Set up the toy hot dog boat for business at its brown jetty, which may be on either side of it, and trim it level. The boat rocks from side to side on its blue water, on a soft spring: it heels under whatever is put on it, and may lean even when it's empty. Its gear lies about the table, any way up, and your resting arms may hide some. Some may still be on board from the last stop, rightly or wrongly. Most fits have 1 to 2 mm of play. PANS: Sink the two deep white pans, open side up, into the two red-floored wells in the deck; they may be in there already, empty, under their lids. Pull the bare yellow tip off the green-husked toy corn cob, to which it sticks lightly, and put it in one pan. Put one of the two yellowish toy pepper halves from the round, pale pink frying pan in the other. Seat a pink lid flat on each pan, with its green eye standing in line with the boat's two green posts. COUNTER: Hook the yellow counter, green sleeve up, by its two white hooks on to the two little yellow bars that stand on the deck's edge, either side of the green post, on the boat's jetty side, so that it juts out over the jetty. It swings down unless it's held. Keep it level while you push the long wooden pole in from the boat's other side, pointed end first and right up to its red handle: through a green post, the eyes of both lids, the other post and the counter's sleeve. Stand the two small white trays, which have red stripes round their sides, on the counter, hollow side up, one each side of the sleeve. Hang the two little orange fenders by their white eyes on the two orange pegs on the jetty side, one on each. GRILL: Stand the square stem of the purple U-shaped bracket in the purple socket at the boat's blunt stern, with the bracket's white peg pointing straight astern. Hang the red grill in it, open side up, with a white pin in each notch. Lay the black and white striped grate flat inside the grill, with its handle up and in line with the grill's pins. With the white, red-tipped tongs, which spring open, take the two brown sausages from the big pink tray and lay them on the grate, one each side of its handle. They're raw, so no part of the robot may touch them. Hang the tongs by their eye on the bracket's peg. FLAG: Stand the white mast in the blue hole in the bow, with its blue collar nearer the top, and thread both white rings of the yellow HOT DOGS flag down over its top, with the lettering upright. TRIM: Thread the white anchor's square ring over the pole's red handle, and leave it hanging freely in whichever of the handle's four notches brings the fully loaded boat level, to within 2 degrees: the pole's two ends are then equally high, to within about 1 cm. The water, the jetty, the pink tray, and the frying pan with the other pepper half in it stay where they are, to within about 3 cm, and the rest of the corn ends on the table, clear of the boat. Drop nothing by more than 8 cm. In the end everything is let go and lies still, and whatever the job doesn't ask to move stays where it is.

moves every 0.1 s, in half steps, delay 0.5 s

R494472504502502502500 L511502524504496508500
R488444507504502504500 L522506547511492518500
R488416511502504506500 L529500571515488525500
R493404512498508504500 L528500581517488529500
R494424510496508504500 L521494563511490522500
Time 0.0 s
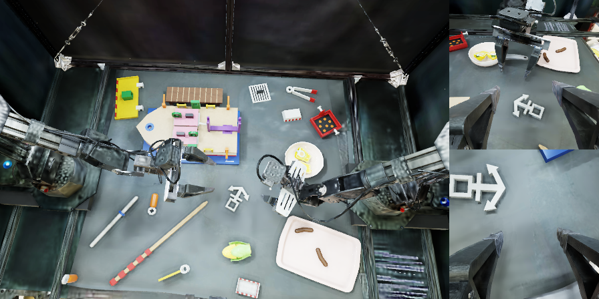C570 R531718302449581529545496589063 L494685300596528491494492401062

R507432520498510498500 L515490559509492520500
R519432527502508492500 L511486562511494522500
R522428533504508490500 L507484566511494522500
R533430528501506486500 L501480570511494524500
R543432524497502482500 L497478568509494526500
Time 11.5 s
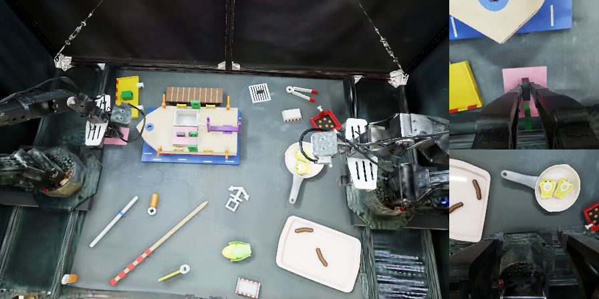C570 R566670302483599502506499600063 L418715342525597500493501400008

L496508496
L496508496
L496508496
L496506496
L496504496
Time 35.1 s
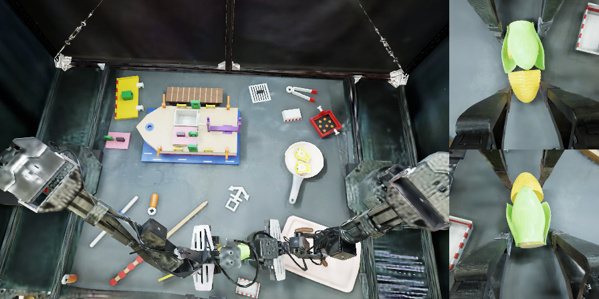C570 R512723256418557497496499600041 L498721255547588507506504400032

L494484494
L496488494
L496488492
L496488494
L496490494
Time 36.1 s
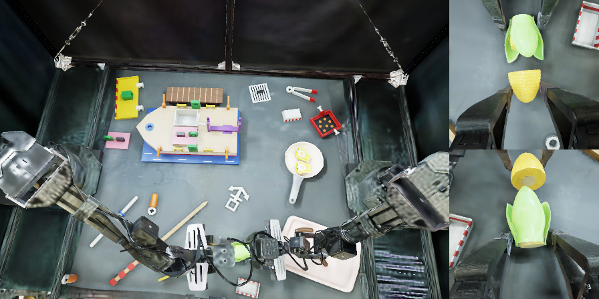C570 R512723256418558497496499600041 L495717255548587506507503400032

R500500500500500500522
R500500500500500500515
hold
hold
hold
hold
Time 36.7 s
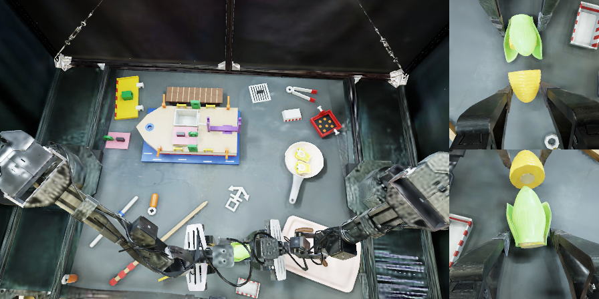C570 R512723256418558497496499600053 L495717255548587505507503400031

R520486501
R540472502
R554456498
R558454495
R540472498
R520488499
R506496500
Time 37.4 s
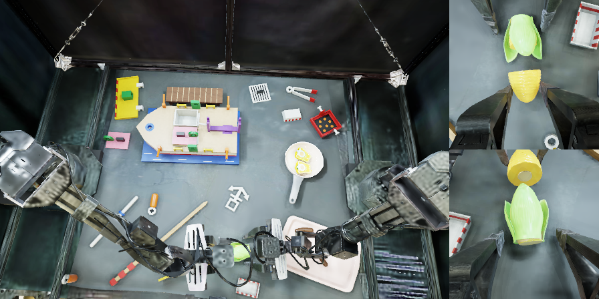C570 R515722257419558498497498600061 L495717255548587505507502400031

R504498498
R504498496
R502498496
hold
hold
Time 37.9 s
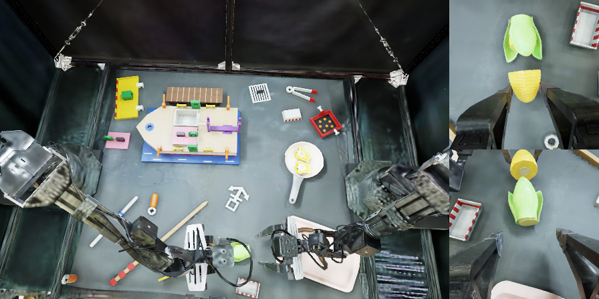C570 R522716257418558498496499600061 L495717255548587505507502400031

hold
hold
hold
hold
hold
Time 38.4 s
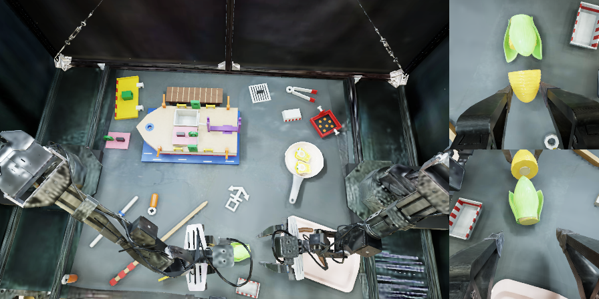C570 R523716257418558497496499600061 L495717255548587505507502400031

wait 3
L506472508500498498490
L513444517498494498490
L515440515498494498490
L524450541498484500490
L525464563496476504490
L525468573496472504490
L524470579496470504490
L520470577496470504490
L517470575496470504490
R492490494494498498500 L516472579494468504490
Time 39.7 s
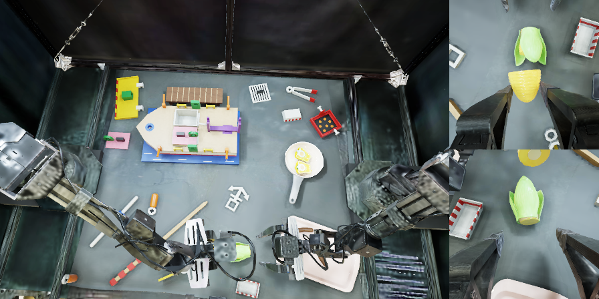C570 R523716257418558497496499600061 L496708259547588508513502401031

R485482489488496495500 L512470582494468504490
R475474489484498495500 L510472580494470504490
R473466489482496493500 L508468578494470504490
R479462489479492489500 L504468578494468504490
R481460489479490489500 L501470574494470504490
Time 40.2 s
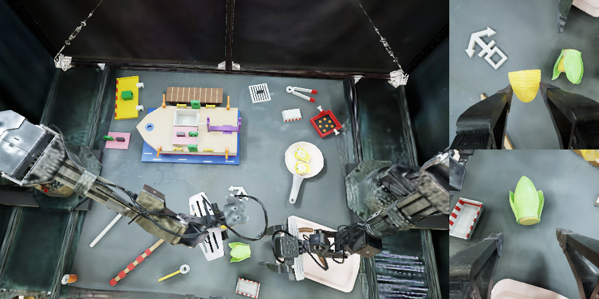C570 R523716256419558497495499600061 L499703275541590516534501406031

R486452495481488487500 L498470576492470504490
R490442498483486487500 L494468578492470504490
R492440502485488487500 L493470574492470504490
R501438516489488484500 L489470575492470504490
R509436530493488482500 L485468573492470504490
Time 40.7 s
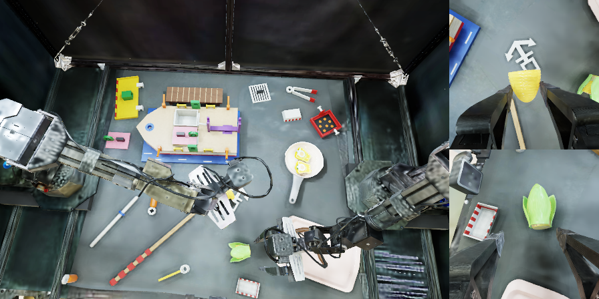C570 R521712253424563485489510599061 L500697292533592521554500416031

R510436538499490484500 L485470571492470504490
R516444547505490484500 L483470569492470504490
R523446555507494484500 L481470567492472504490
R525446563507496482500 L479468567490472502490
R529450565509500482500 L475468567490470502490
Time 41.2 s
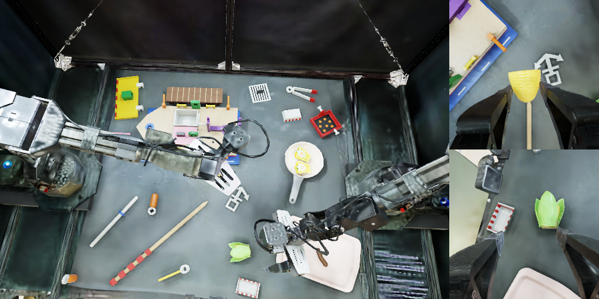C570 R522701253435570469481524595061 L497691308524595522571498430031

R531454567509504484500 L473466567490470502490
R535456566511506483500 L471466563490470504490
R518468545508506490500 L484478543494480502490
R518470545508506490500 L482482541492480502490
R528470553509508488500 L474486543490478502490
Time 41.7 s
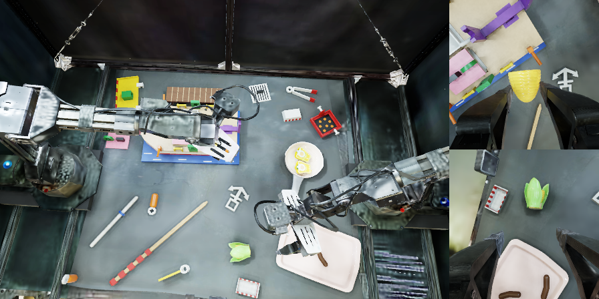C570 R529691263449580468477523595061 L492685322515597520585498447031

R535464564511510485500 L467482556490474502490
R541464566511514485500 L463498562488470505490
R543464564511514485500 L461514558488470505490
R545464564511514485500 L458526552488472507490
R551468560511516483500 L458538546488472507490
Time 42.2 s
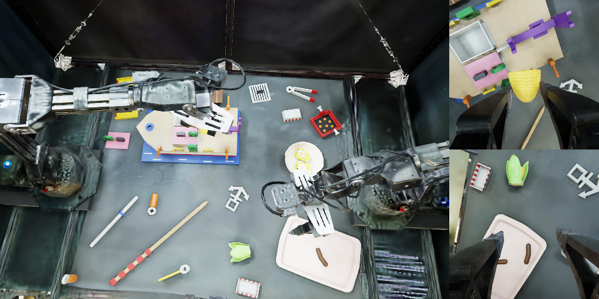C570 R538685275458588476480518596061 L486680333509598517593498463031

R555472556511516481500 L460546540488474505490
R552476548511514481500 L464546534490476504490
R534482532507510488500 L475534523492484504490
R525482527506512492500 L487534513494492502490
R521482527506512492500 L494538506
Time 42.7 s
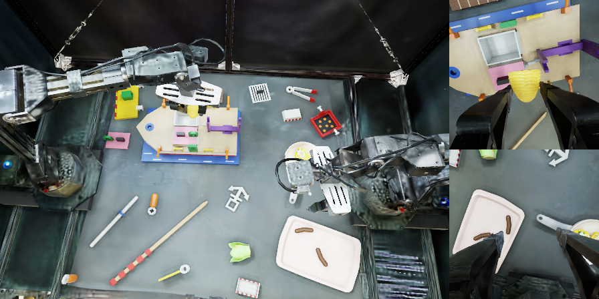C570 R549678288468594487489510599061 L478681345503599510599498483031

R519480527506512492500 L496538504
R517482523504512494500 L494536506
R511486520502510496500 L496532506
R509488518502510496500 L494532504498498504490
R505488514502508496500 L496530504498498506490
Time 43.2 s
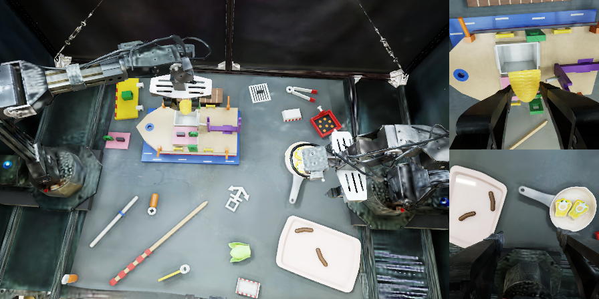C570 R560675296477597496496503600061 L472688350501600505600499496031

R505488512502508496500 L494530504498498506490
R503490512502508498500 L496532504496498506490
R503490514502508498500 L494532504496498506490
R501490512500508498500 L494530504496498506490
R498492510500506498500 L496526504
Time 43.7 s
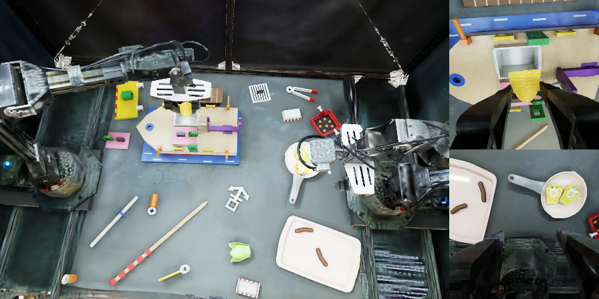C570 R565672299481598500501500600061 L472691350502600505600498496031

R494492506 L496524504
R492492504 L496520502
R492494504 L496520502
R492496504 L496520502
R492496504 L496520502
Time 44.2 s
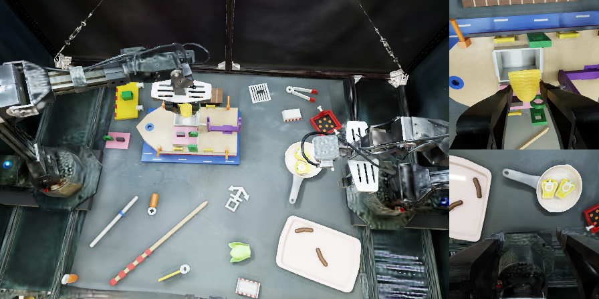C570 R567671301483599502503498600061 L472693351502600505600498496031

R492496504 L496514502
R496498502 L498508502
L498506500
hold
hold
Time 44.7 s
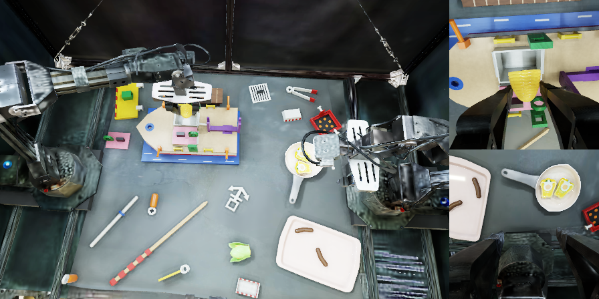C570 R567671301483598503504498600061 L472695351501600505600499496031

hold
hold
L498506498
L496510498
L496512498
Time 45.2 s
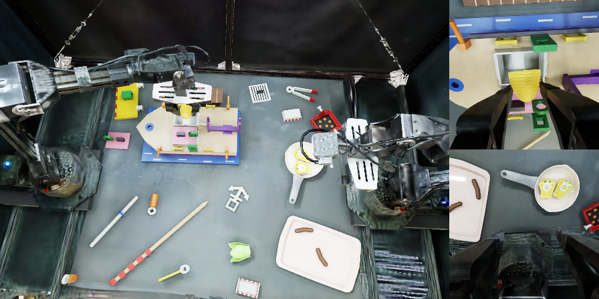C570 R566670302483599503505498600061 L471696351500600504600501497031

L498512498
L500514500
L498516500
L500514500
L500514502
L500516502
L500516502
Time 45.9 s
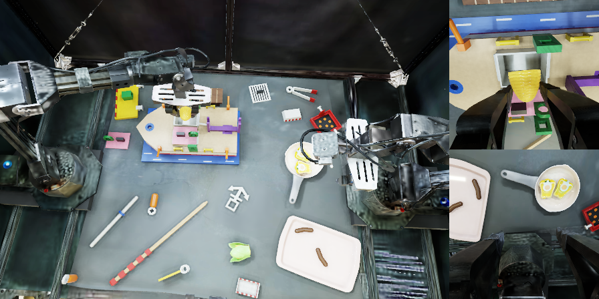C570 R566670302483599503505498600061 L471699351499600504600501497031

L498516502
L500516502
L498516502
L500516502
L498516502
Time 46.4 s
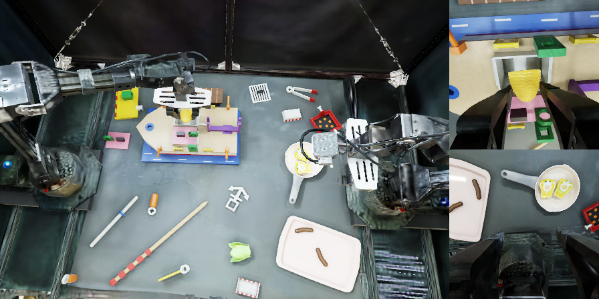C570 R566670302483599503505498600061 L471702351500600504600501497031

L498510502
L500504500
hold
hold
hold
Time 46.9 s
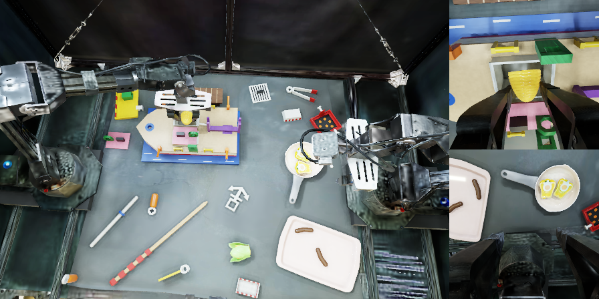C570 R566670302483599503505498600061 L471706351500600504600501497031

hold
L500500502500500500514
L500500502500500500509
L500500502500500500505
hold
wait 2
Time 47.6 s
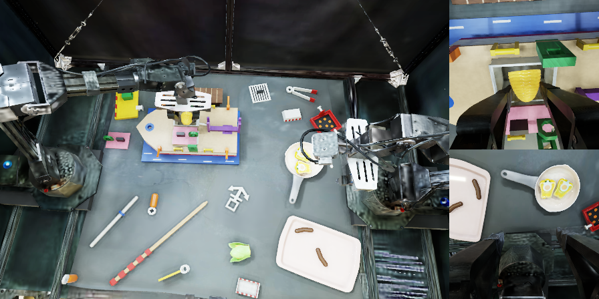C570 R566670302483599503505498600061 L471707351499600504600501497032

L500480500
L500462500
L502432500
L506408500
L506428500
L506458498
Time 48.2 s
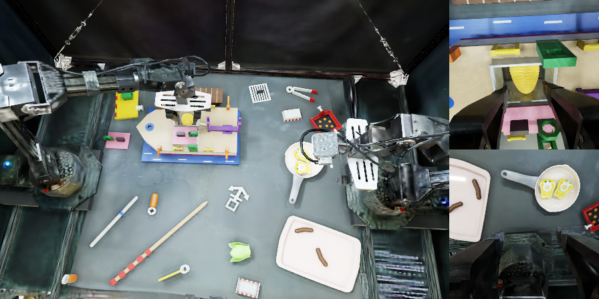C570 R566670302483599503505498600061 L471707351499600503600501497039

L504480498
L506482500
L506484500
L506484500
L504488498
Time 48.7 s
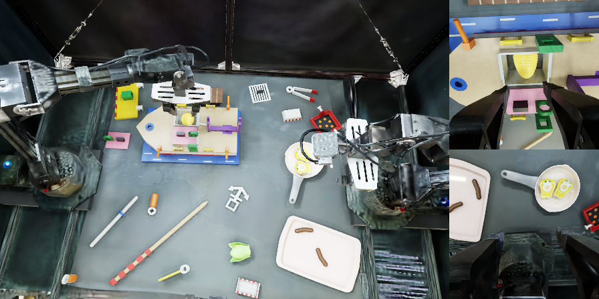C570 R566670302483599503505498600061 L470697351497600503600503498039

L502492498
hold
hold
hold
hold
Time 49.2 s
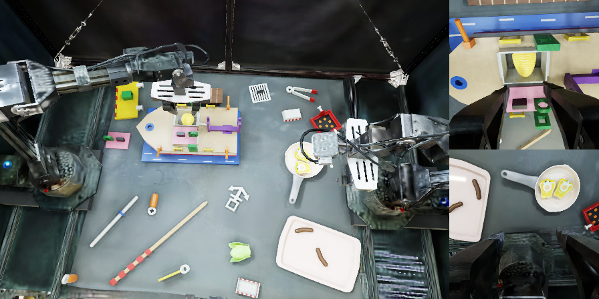C570 R566670302483599503505498600061 L471695351499600503600501498039

L498502492500512502500
L495504484500522502500
L493504482500532504500
L491506480500538504500
L489506482500540506500
L489506484500540506500
L491504482500542504500
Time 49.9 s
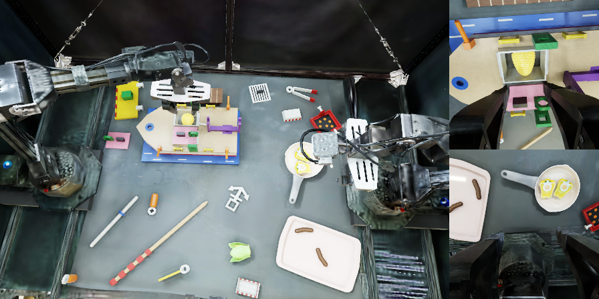C570 R566670302483599503505498600061 L471694351499600503600501493039

L491504482500542504500
L491504482500542504500
L491504482500542504500
L491506482498542504500
L491506482500540504500
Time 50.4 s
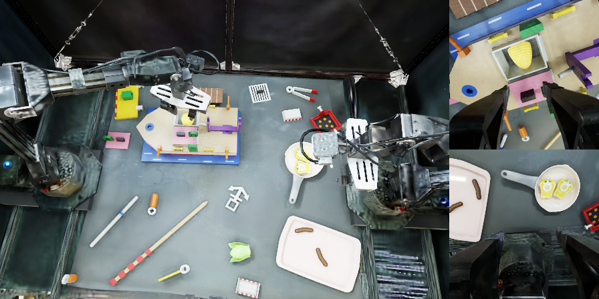C570 R566670302483599503505498600061 L470694348499600504593502464039

L491504482500540504495
L493506482500542504495
L493506482500542504500
L491506482500542504500
L491504484500542504500
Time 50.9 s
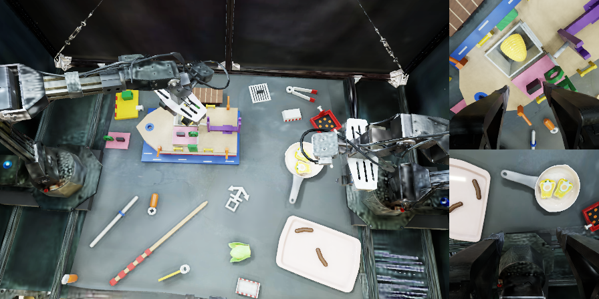C570 R566670302483599503505498600061 L469693345499600504576504435039

L493506484500542504500
L493506484498540504500
L491506482500540504500
L495502484500540502500
L499498486500540502500
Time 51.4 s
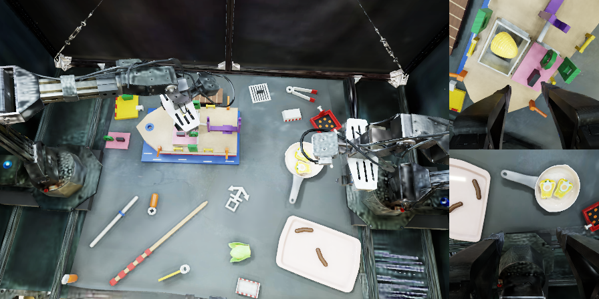C570 R566670302483599503505498600061 L468692342499600505550505413035

L497500486500540502500
L495504486498540504500
L495506488498526504500
L496508490498510502500
L494508492
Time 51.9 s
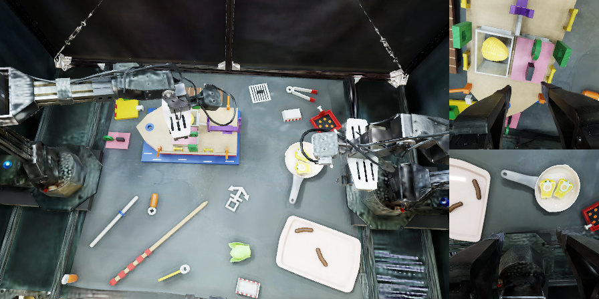C570 R566670302483599503505498600061 L468691339500600506519505402035

L494508494
L496508494
L496510494
L498508496
L498506498
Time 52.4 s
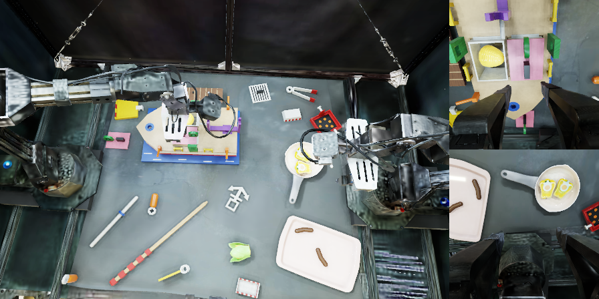C570 R566670302483599503505498600061 L468690338501600506498506400035

L498504500
hold
hold
hold
L500518500500500502493
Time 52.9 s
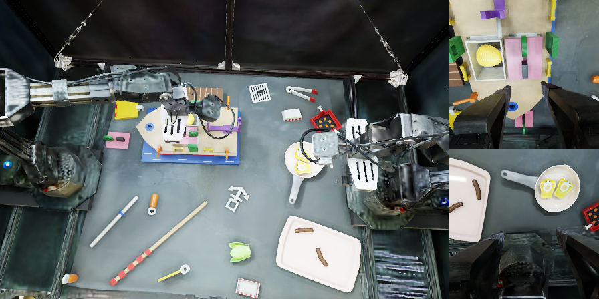C570 R566670302483599503505498600061 L468691338500600505498505400035

L500534500500500502493
L500544500
L500542500
L500534502
L498528504
L500524504
L498524504
L498522506
